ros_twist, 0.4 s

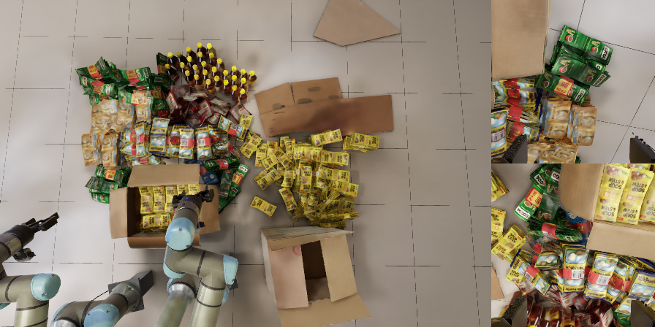R 453 -284 601, 40 -3 -91, 4 100 -1, 88. L 476 330 581, 39 1 -92, -1 100 1, 87. Camera 424 -480 1550, 10 -2 -100, -21 -98 0

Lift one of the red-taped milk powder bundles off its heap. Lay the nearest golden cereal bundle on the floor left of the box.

right_twist: {linear: {x: 0.151, y: 0.059, z: -0.156}, angular: {x: 0.03, y: 0.14, z: -0.14}}
right_gripper: {position: 0.088}
left_twist: {linear: {x: 0.200, y: 0.027, z: -0.177}, angular: {x: 0.00, y: 0.18, z: -0.02}}
left_gripper: {position: 0.087}
